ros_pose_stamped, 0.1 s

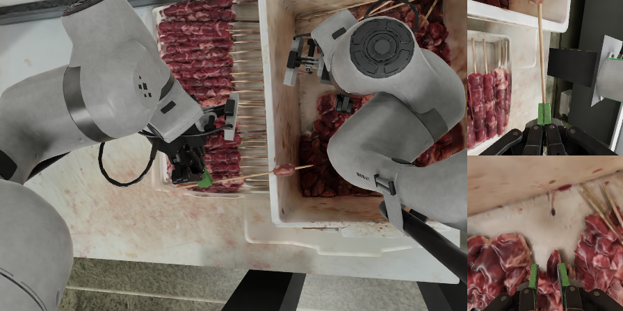R 548 17 40, 0 13 -99, 98 -20 -2, 28. L 373 254 211, -70 -13 -70, -69 -12 71, 3. Camera 462 9 859, -7 28 -96, -3 -96 -28
right_pose: {position: {x: 0.5475, y: 0.0167, z: 0.0398}, orientation: {x: -0.773, y: -0.632, z: -0.041, w: 0.048}}
right_gripper: {position: 0.0276}
left_pose: {position: {x: 0.3732, y: 0.2539, z: 0.2112}, orientation: {x: 0.708, y: -0.592, z: -0.244, w: 0.297}}
left_gripper: {position: 0.0026}

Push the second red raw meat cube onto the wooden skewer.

right_pose: {position: {x: 0.5559, y: 0.0227, z: 0.0217}, orientation: {x: -0.764, y: -0.642, z: -0.049, w: 0.045}}
right_gripper: {position: 0.0281}
left_pose: {position: {x: 0.3734, y: 0.2537, z: 0.2111}, orientation: {x: 0.708, y: -0.592, z: -0.244, w: 0.298}}
left_gripper: {position: 0.0002}
